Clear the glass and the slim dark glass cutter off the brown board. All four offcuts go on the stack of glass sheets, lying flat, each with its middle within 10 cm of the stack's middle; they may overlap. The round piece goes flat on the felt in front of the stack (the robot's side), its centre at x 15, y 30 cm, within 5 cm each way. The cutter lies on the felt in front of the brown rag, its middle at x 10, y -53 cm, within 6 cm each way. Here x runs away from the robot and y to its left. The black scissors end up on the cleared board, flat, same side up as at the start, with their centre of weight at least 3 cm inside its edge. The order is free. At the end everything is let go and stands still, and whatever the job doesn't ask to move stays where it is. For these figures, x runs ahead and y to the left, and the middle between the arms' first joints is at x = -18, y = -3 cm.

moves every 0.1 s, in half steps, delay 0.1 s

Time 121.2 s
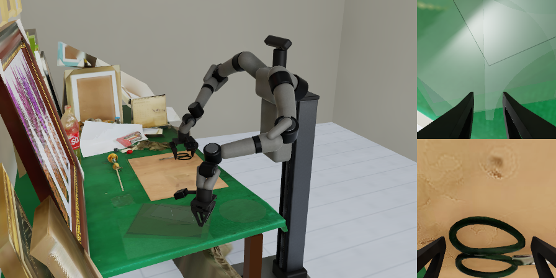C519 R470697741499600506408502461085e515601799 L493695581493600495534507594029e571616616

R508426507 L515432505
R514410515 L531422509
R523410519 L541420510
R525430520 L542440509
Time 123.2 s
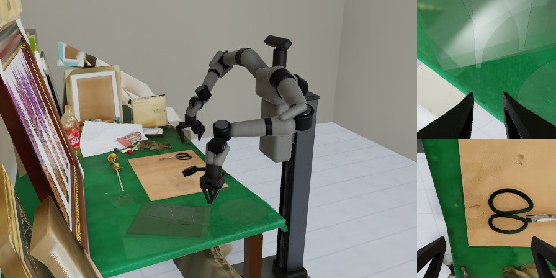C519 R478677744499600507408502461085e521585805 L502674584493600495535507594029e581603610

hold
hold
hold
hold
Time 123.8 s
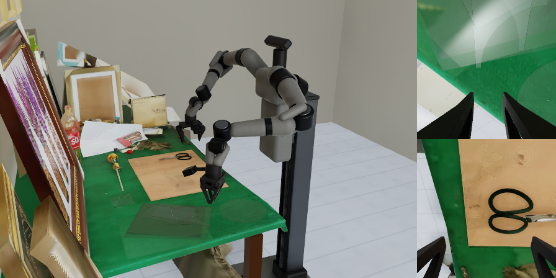C519 R478677744499600507408502461085e521585805 L502674584493600495535507594029e581603610

done
